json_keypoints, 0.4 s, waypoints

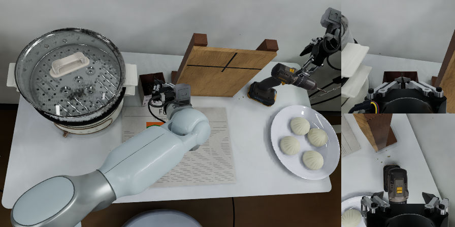R 696 -389 246, 14 -6 -99, 88 -46 15, 87. L 687 83 124, 76 19 -62, 22 -98 -2, 5. Camera 304 196 864, 33 -20 -92, -7 -98 18
{"right": {"points": [679.8, -381.5, 364.9, 649.6, -364.2, 238.3, 743.3, -412.9, 254.3]}, "left": {"points": [595.2, 61.0, 197.9, 689.6, 71.3, 123.5, 684.1, 95.6, 124.1]}}

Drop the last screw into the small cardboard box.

{"right": {"points": [684.3, -376.5, 361.8, 649.3, -367.2, 235.4, 744.6, -414.6, 251.3]}, "left": {"points": [600.5, 60.9, 190.7, 693.5, 74.5, 115.4, 688.5, 93.9, 115.5]}}
